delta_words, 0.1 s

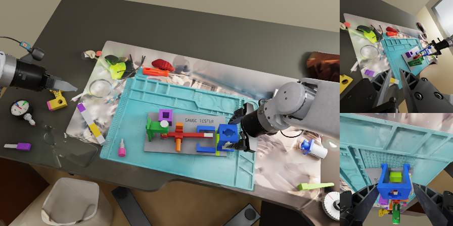R 175 734 319, -49 87 3, -7 0 -100, 63. L -273 623 411, 68 71 16, 67 -52 -52, 19. Camera 790, 0 88 48, 100 0 0

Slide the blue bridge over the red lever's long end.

R left 5 tipaway 0 close 40 L right 0 close 1
